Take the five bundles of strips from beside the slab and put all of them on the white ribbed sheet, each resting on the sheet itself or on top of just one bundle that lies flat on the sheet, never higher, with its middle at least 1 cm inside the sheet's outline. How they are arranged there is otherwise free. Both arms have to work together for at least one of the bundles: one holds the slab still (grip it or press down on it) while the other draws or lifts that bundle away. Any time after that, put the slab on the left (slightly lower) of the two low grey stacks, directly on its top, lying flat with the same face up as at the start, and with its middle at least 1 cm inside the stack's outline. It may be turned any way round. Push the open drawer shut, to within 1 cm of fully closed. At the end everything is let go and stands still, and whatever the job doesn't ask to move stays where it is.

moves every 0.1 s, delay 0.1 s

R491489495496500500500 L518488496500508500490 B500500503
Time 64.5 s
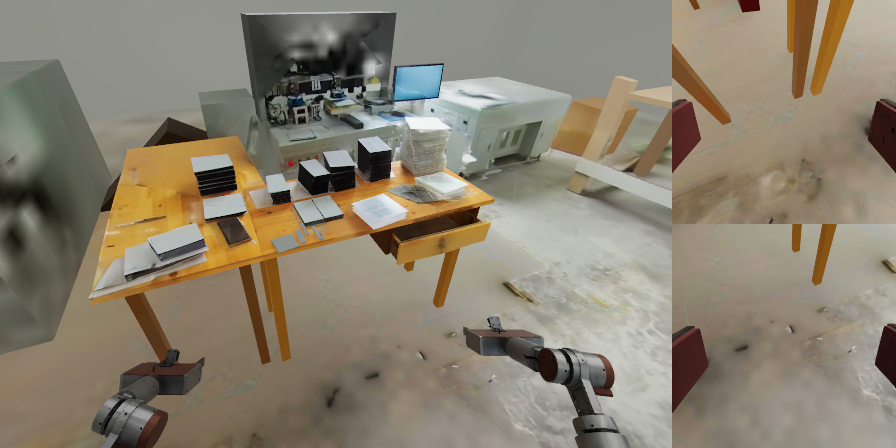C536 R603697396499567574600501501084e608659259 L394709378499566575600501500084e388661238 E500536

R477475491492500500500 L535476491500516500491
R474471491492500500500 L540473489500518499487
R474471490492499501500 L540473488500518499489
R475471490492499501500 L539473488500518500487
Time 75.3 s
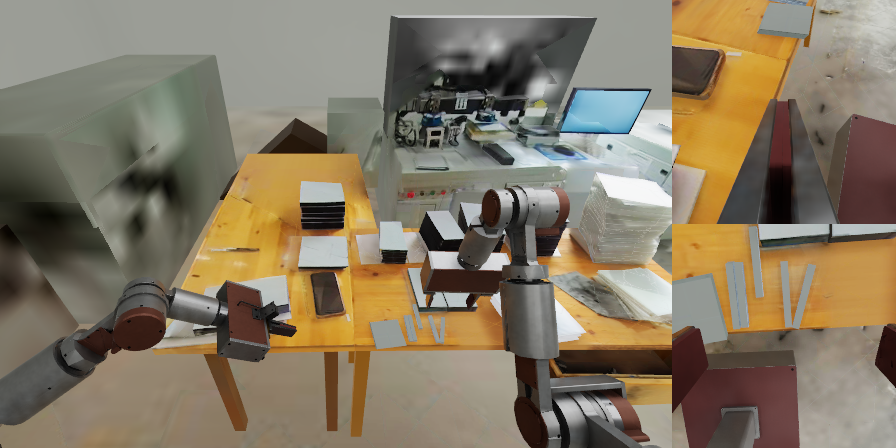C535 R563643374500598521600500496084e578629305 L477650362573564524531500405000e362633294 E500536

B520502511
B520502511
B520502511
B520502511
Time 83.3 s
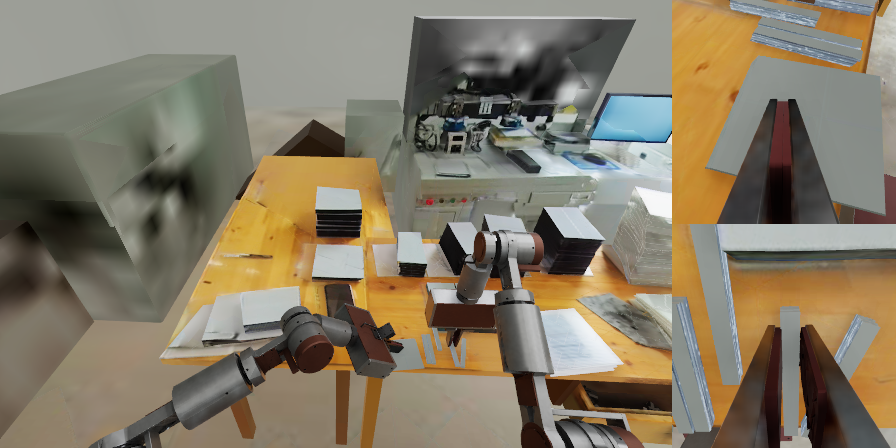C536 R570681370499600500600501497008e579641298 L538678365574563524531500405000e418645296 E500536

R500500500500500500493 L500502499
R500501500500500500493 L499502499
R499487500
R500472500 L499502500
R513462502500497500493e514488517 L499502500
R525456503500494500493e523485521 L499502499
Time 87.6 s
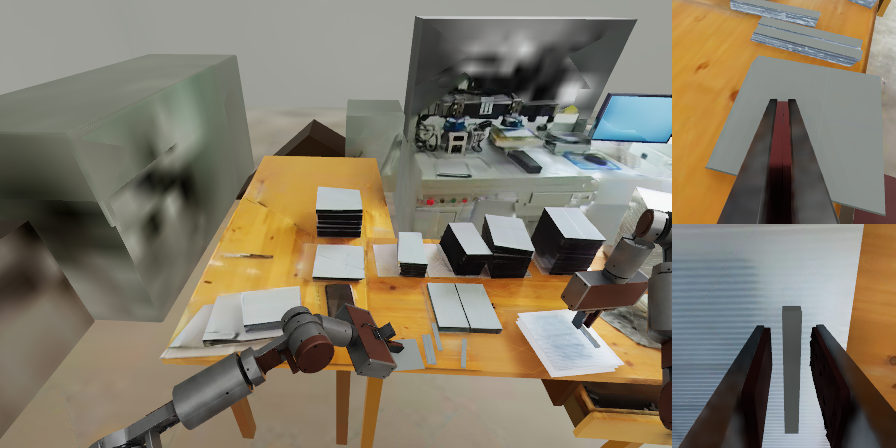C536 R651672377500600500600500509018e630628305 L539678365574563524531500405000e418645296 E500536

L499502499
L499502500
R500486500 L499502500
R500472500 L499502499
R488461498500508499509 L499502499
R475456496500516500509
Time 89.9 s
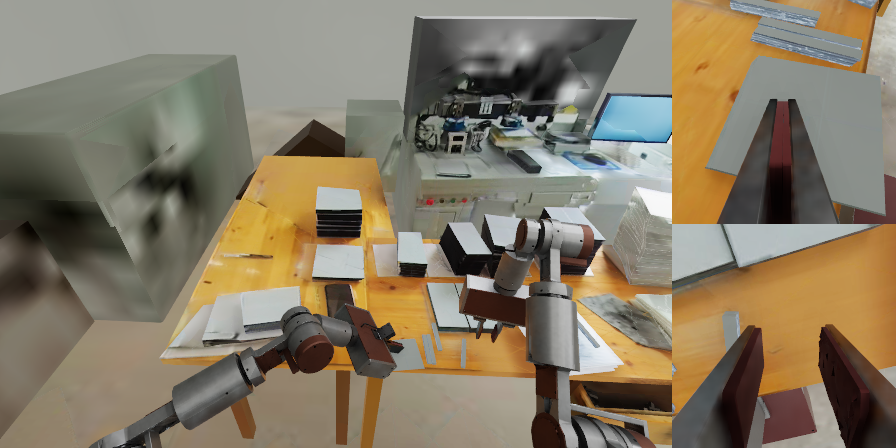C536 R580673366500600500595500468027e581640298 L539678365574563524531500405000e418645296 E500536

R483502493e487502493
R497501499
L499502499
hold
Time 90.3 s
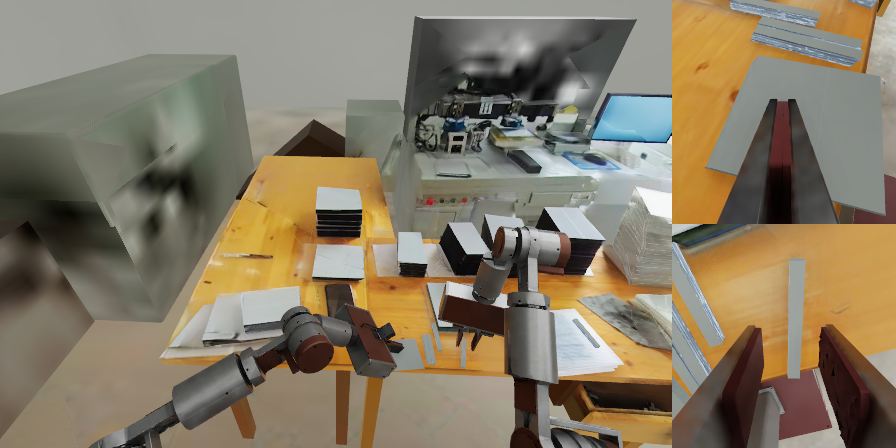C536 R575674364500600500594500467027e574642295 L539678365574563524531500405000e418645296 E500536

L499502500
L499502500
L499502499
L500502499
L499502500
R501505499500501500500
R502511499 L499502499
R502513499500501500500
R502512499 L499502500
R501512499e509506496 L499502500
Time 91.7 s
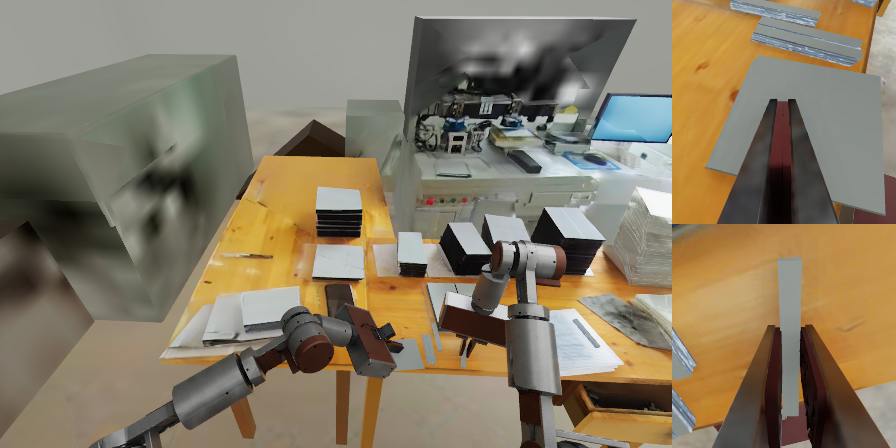C536 R577682364500600500593500464008e577645292 L539678365574563524531500405000e418645296 E500536

R500500500500500500493
R500500500500500500493
R500486500
R500472500
R513462502500492500493
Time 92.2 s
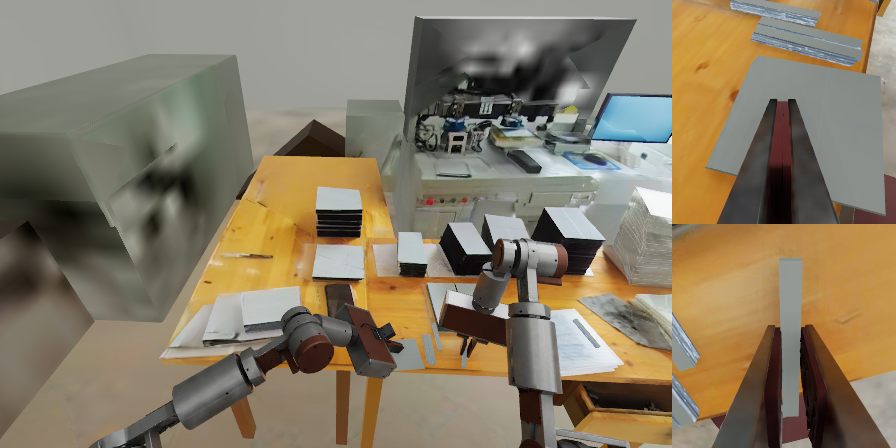C536 R576677364499600500593501464008e578643294 L539678365574563524531500405000e418645296 E500536

R525456503500484500493 L499502500
R517474503501491500493
R505494502 L499502499
hold
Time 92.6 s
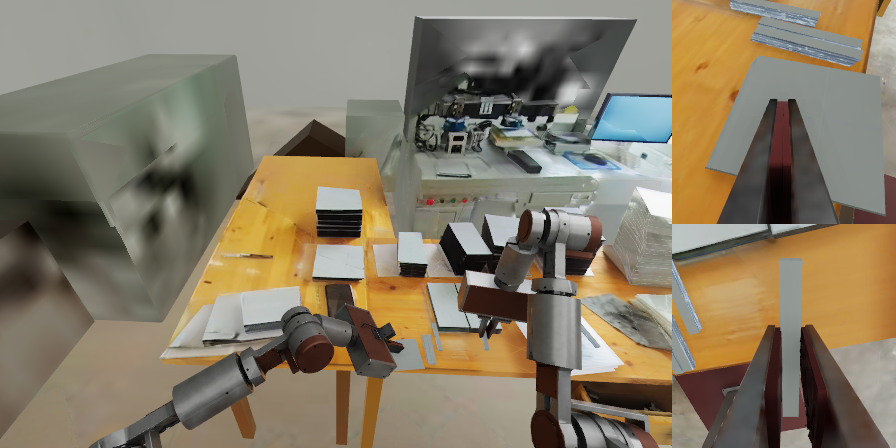C536 R584665365500600500597500477008e585639301 L539678365574563524531500405000e418645296 E500536

L499502500
L499502500
L499502499
L499502499
L499502500
R508501502500499500493e506499502 L499502500
R529505508499495499493e523499506
R555508514499490499493e543497509
R578508517499488499493e559494509 L499502499
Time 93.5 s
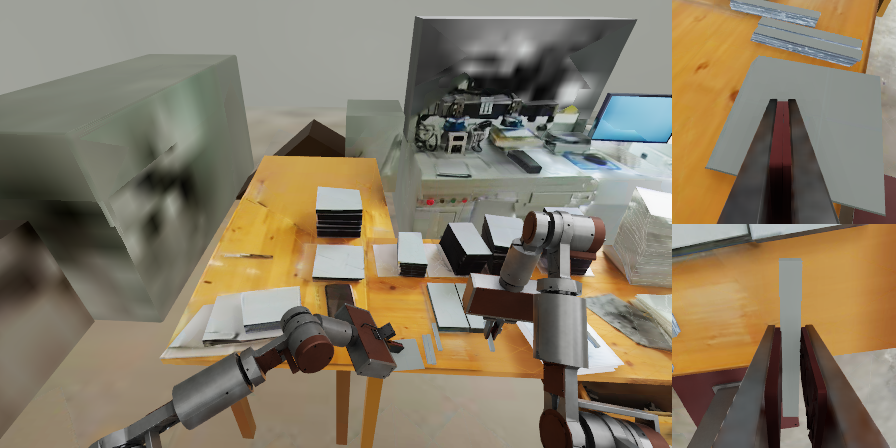C536 R595667367501600499599499487008e594639301 L539678365574563524531500405000e418645296 E500536

R591506514499488499493e568490506
R594501509500489500493e569487502 L499502500
R587497504501490501493e562486498
R571496500501493501493e550487496 L499502499
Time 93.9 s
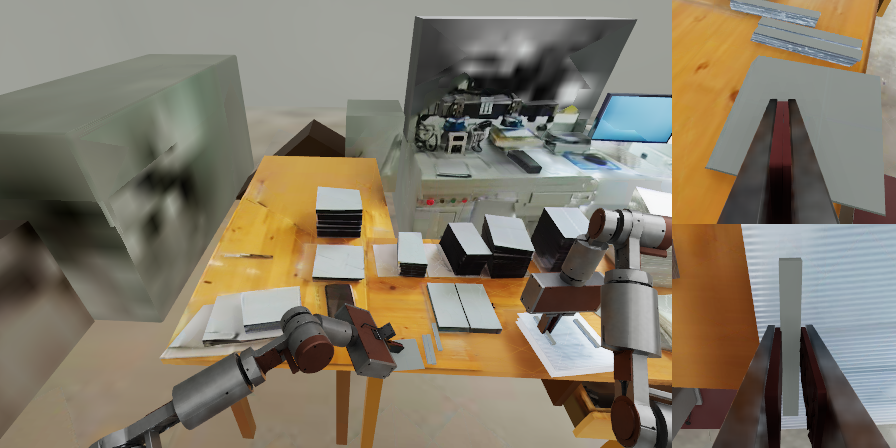C536 R633669371500600498600500507008e618635303 L539678365574563524531500405000e418645296 E500536

R543496499501497500493e530491497 L499502499
R517498500e511496499 L499502499
R503500500 L499502500
L499502500
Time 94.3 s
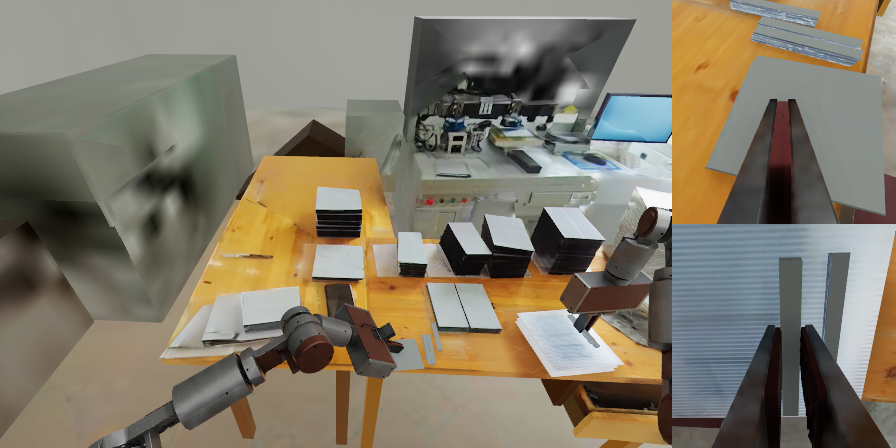C536 R645667371500600500600500508008e629632302 L539678365574563524531500405000e418645296 E500536

L499502499
L499502499
L499502500
hold
L500502499
L500502499
R500504500 L499502500
R499507501 L499502499
R499508500
R500509500499499501493 L499502500
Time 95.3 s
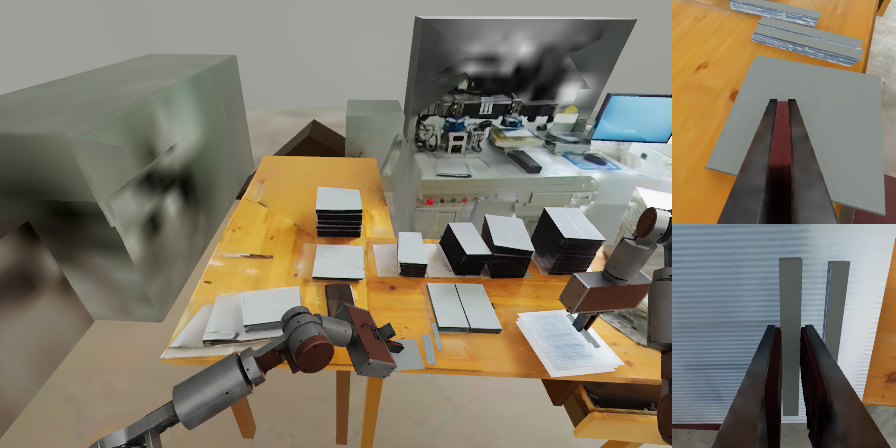C536 R645669372500600500600500509008e629632302 L539678365574563524531500405000e418645296 E500536

R500509500 L499502500
R500508500 L499502499
R500506500 L499502499
R500504500
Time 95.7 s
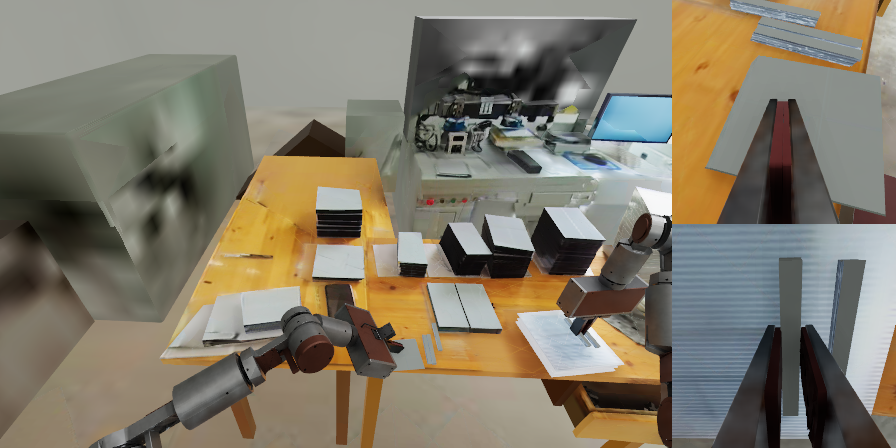C536 R645672372500600499600500509008e629633301 L539678365574563524531500405000e418645296 E500536

R499502500500500500514
R499501500500500500510
hold
hold
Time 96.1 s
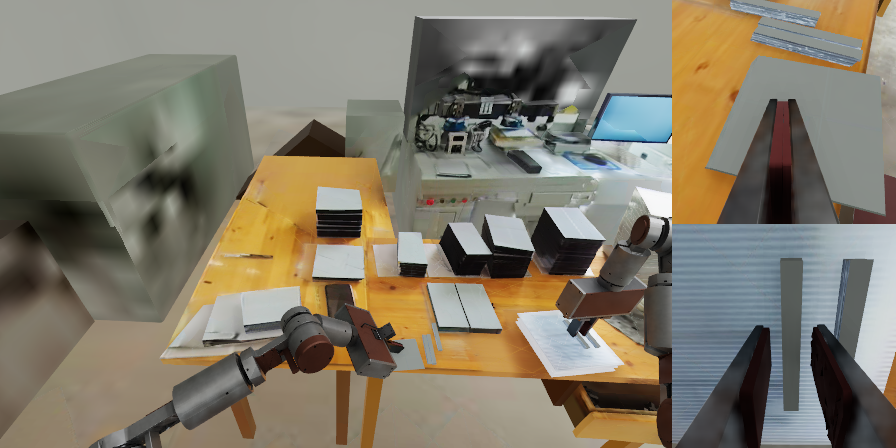C536 R645673372500600499600500509018e628633301 L539678365574563524531500405000e418645296 E500536

L499502499
hold
L499502500
R500486500 L499502500
R500472500 L499502499
R488462500500504500507 L499502499
R475455499500508500507
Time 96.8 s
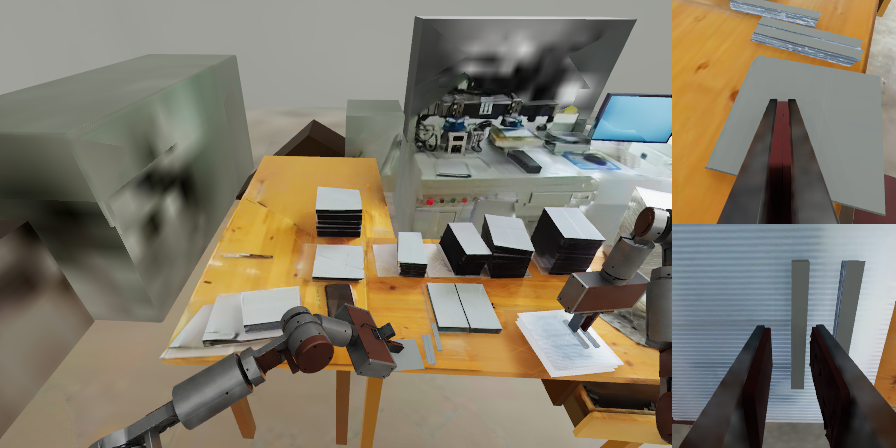C536 R643663371499600499600501506022e628631304 L539678365574563524531500405000e418645296 E500536

R483474499501504500500 L499502500
R496494500
L499502499
L499502499
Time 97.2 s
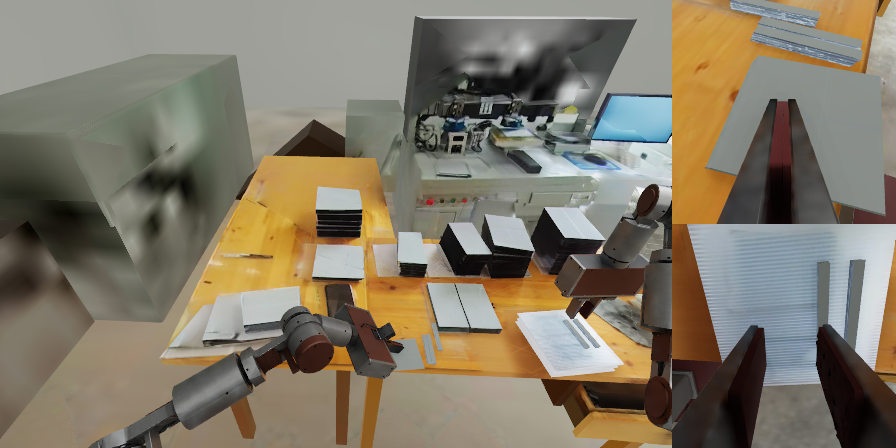C536 R638656371499600500600501503024e624628307 L539678365574563524531500405000e418645296 E500536

L499502500
L499502500
hold
L499502499
R490505502499501500500e492502501 L499502499
R461516505499502499500e471510502 L499502500
R425527506498502498500e446518499
R397534502498502499500e427521495
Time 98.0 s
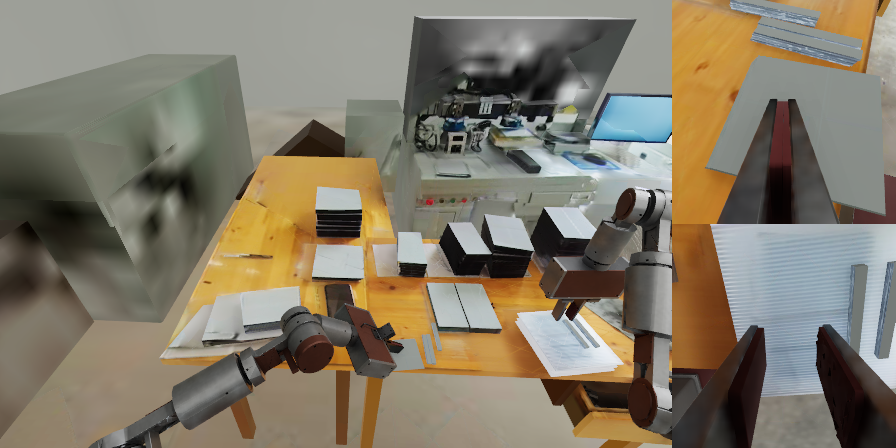C536 R622662373501600498600499500024e612632306 L538678365574563524531500405000e418645296 E500536

R379532495500502500500e415521487
R376525486501503500500e414516479 L500502499
R384516481501503501500e421509476 L500502499
R408507481501502502500e438503478 L499502499
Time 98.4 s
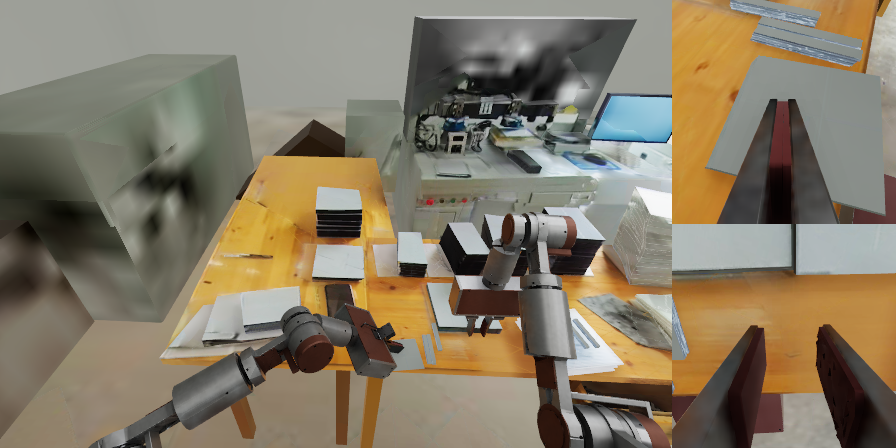C536 R571673369501600499600499494024e582638301 L539678365574563524531500405000e418645296 E500536

R443502486e462501484 L498502500
R479501494e485501493 L499502500
R497500499 L499502499
L499502499
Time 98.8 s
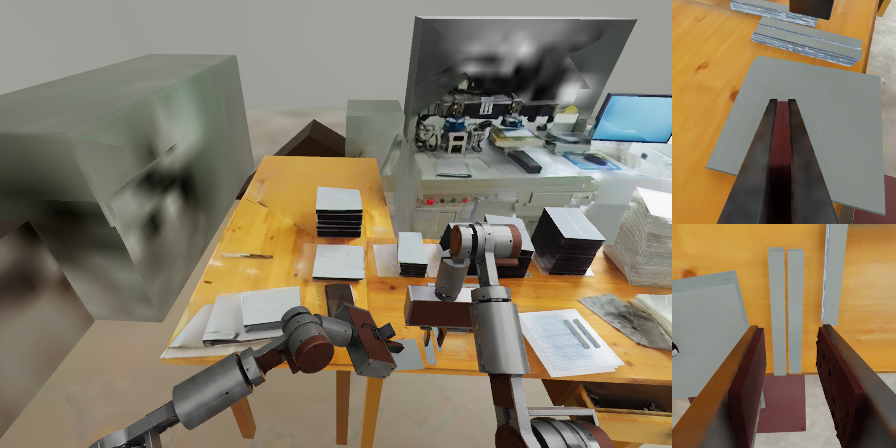C536 R556674365500600499600500494024e568639296 L539678365574563524531500405000e418645296 E500536

L499502500
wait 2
L499502499
L499502499
L499502500
R499503500 L499502500
R499505500501500500500 L499502499
R499505500 L499502499
R499504500e510504501 L499502500
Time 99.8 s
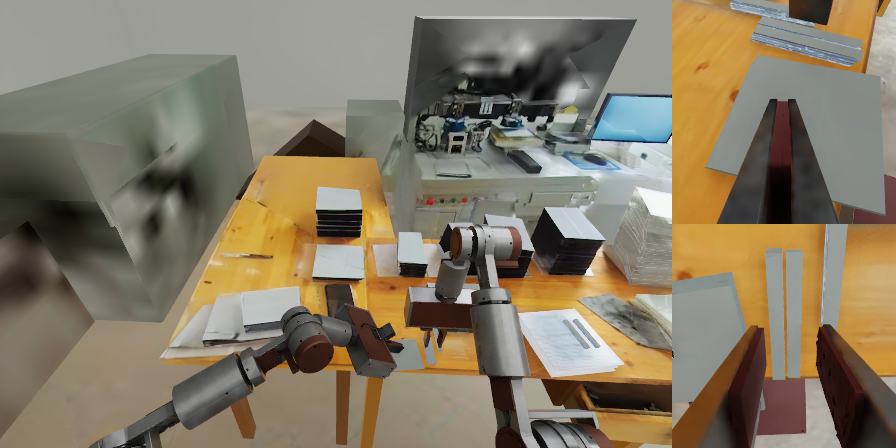C536 R556675365500600500600500494024e569639295 L539678365574563524531500405000e418645296 E500536

R499504500e512504502 L499502500
R501503501
R500502500 L499502499
R500503500 L499502499
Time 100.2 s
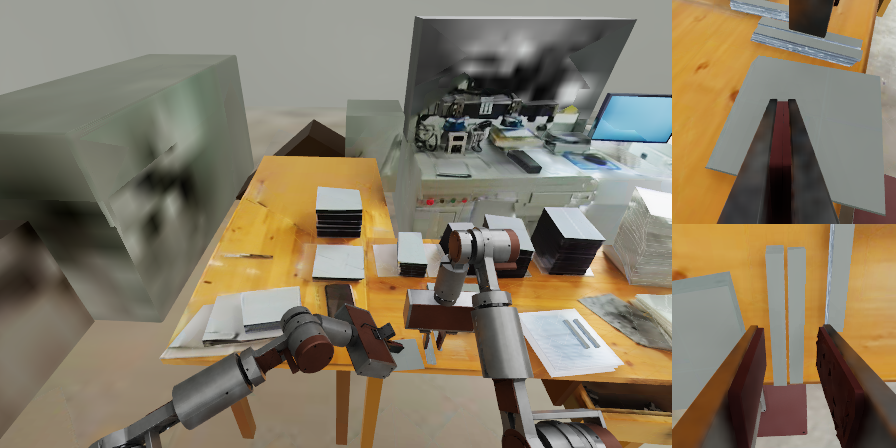C536 R556676365500600500600500494024e571641295 L539678365574563524531500405000e418645296 E500536

R500503500 L499502500
R500503500e510503501 L499502500
R500503500e512503502 L499502499
R501503501 L499502499
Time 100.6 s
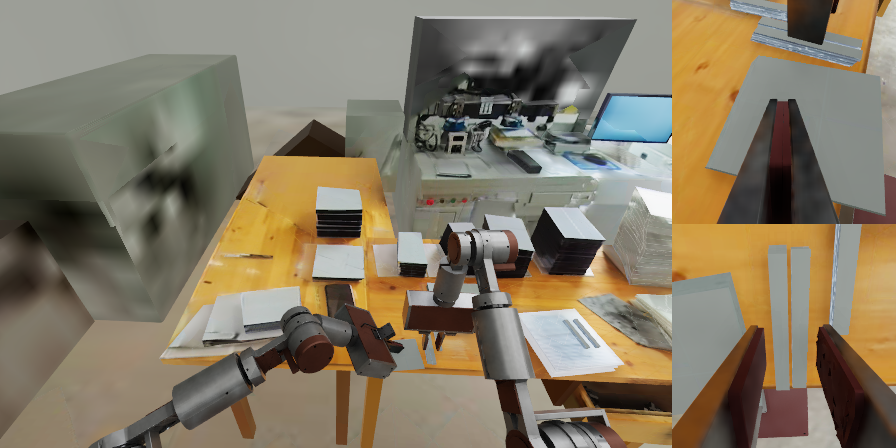C536 R556678365500600500600500494024e573641296 L539678365574563524531500405000e418645296 E500536

R500502500
R500502500
R500503500 L499502500
R500503500 L499502500
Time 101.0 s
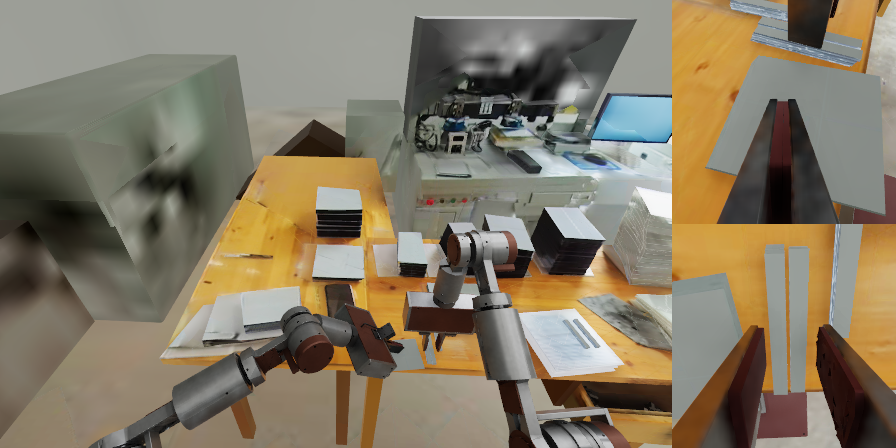C536 R556678366500600500600500494024e574641296 L539678365574563524531500405000e418645296 E500536

R500503500e509502501 L499502499
Re509502501 L499502499
L499502499
L499502500
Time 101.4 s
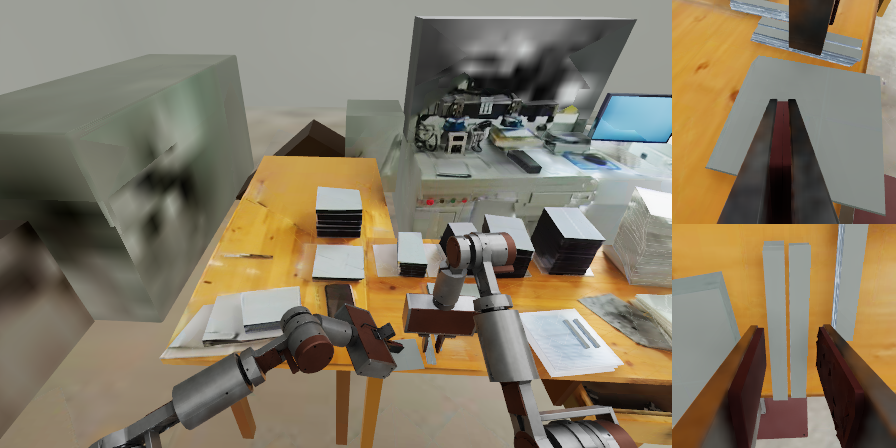C536 R556680365500600500600500493024e576642296 L539678365574563524531500405000e418645296 E500536

hold
L499502499
hold
L499502500
hold
R499500501
R499500503500499500500
R499503502 L499502499
R499505501 L499502499
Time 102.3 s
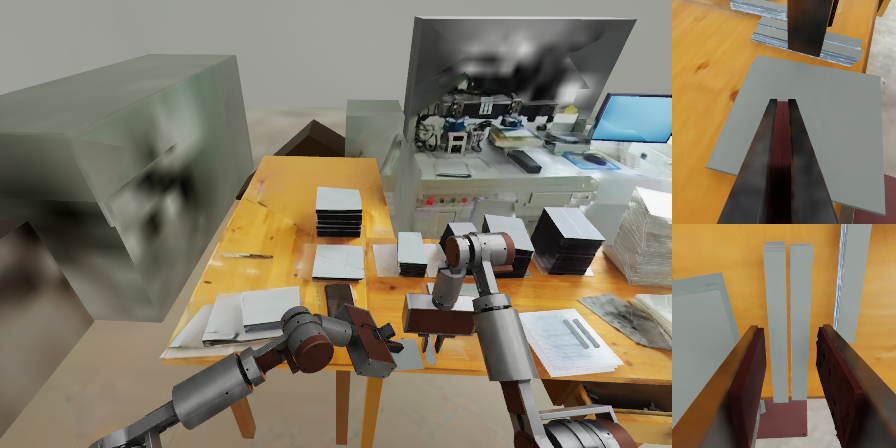C536 R556680366500600500600500494024e576642296 L539678365574563524531500405000e418645296 E500536

R500505500 L499502500
R500505500e507502500
R500503500500500500475e507501501 L499502499
R501501501500500500475
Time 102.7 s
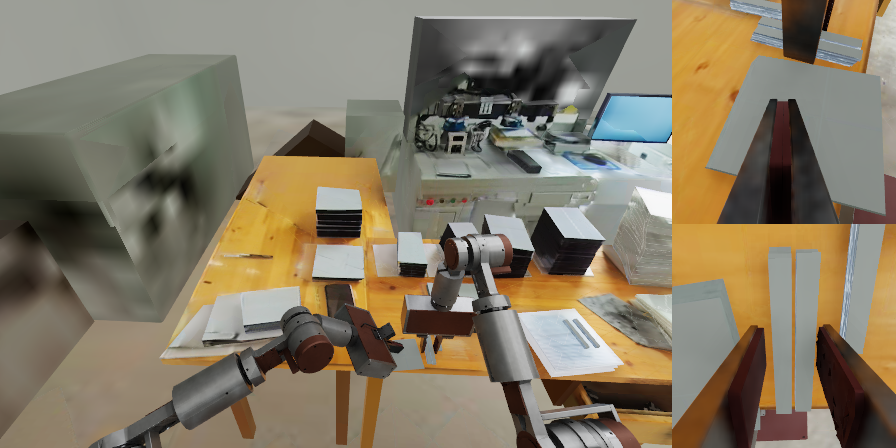C536 R555682366500600500600500494017e577642296 L539678365574563524531500405000e418645296 E500536

R500500501500500500485
R500500500500500500485
R500500500500500500485 L499502500
R500486501
R500472501 L499502499
R512462501500497500490
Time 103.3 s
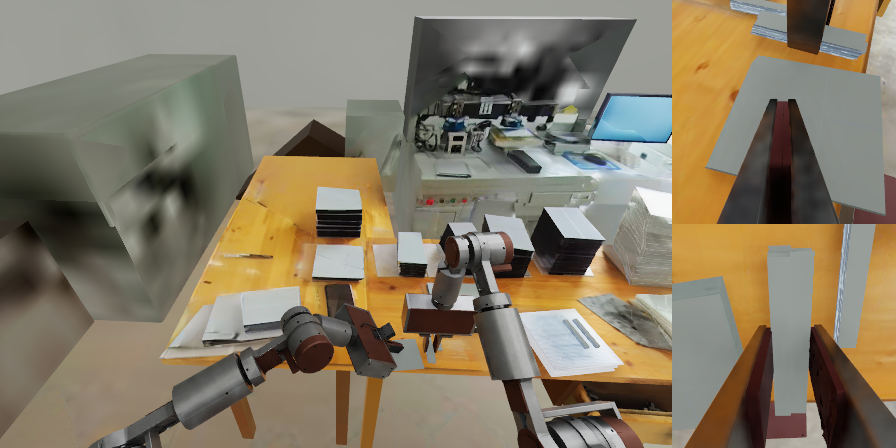C536 R556674366500600500600500496016e579640299 L539678365574563524531500405000e418645296 E500536

R525456502500493500490 L500502499
R518474502500496500490 L500502500
R505494501 L499502500
L499502499
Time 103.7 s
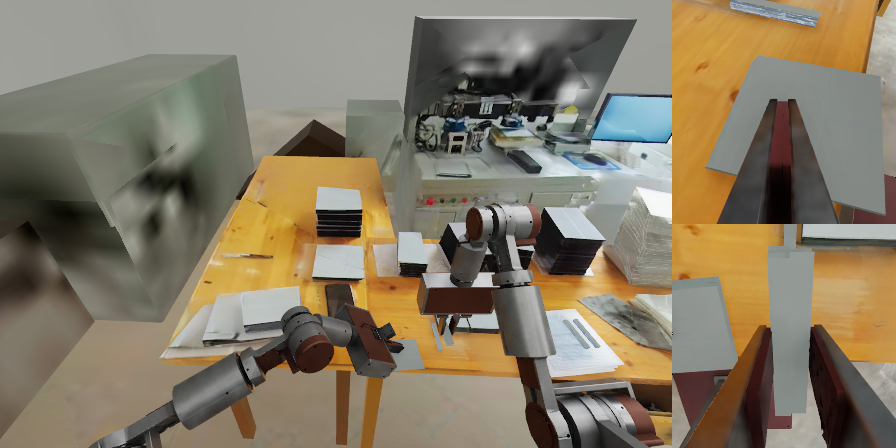C536 R563664367500600500600500500016e584637304 L539678365574563524531500405000e418645296 E500536

L499502499
hold
L499502500
hold
L499502499
R515503504e510501501 L499502499
R557509512499498500490e538502504
R605513517498496500490e569501504 L499502500
R636510513499496500490e587497500
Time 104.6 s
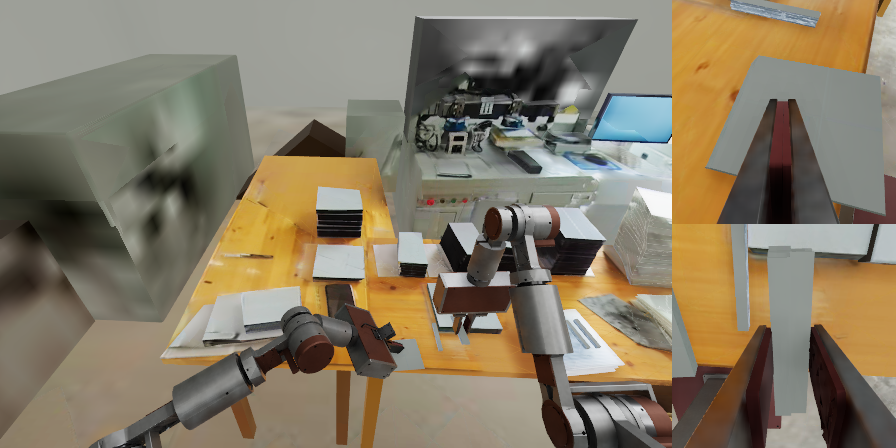C536 R585668371500600498600500505016e598636304 L539678365574563524531500405000e418645296 E500536

R642501505501497500490e589492493 L499502499
R624494497502498499490e577489489 L499502499
R579493494e549491490 L499502500
R531497496e519496496 L499502500
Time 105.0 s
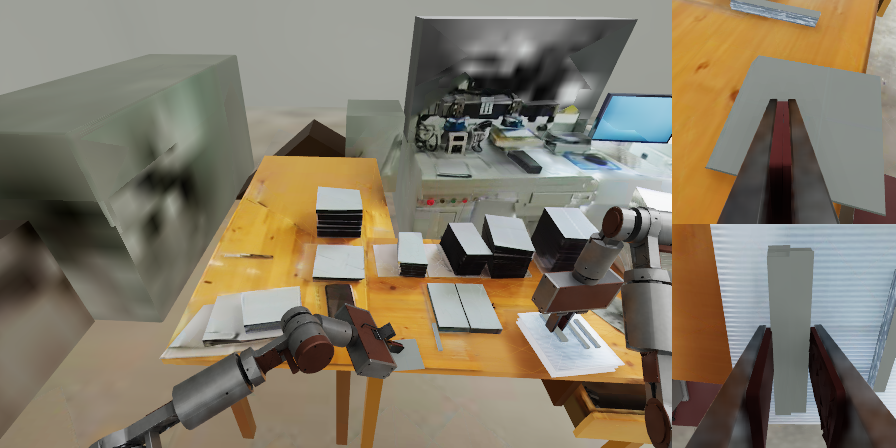C536 R637667370500600500600500508016e626634302 L539678365574563524531500405000e418645296 E500536

R506500499 L499502499
R500500500 L500502499
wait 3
L499502499
L499502499
hold
R499506500
R499511500
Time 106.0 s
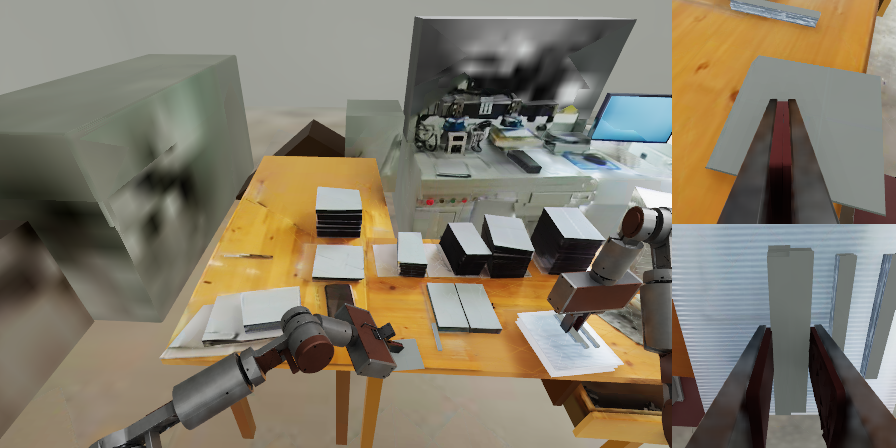C536 R637667370501600500600499509016e630633300 L539678365574563524531500405000e418645296 E500536

R499513500 L499502499
R499513500 L499502500
R499508500
R500504500 L499502499
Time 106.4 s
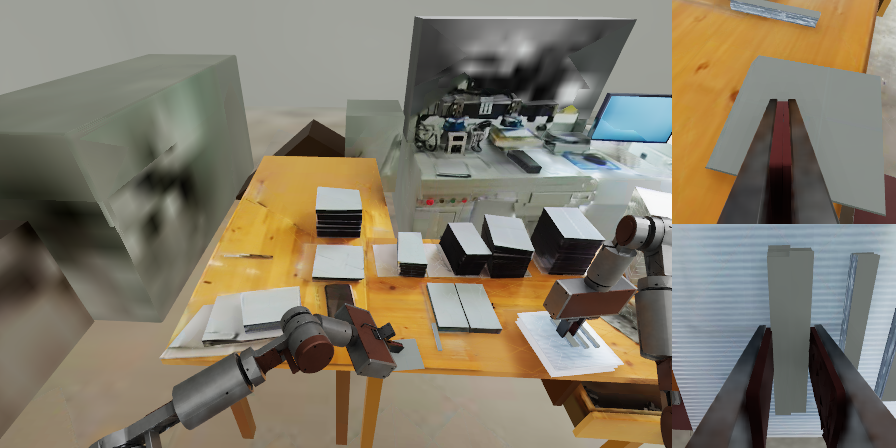C536 R637672371501600500600499509016e629635299 L539678365574563524531500405000e418645296 E500536

R500502500500500501514 L499502499
R500501500500500501511 L499502500
hold
L499502499
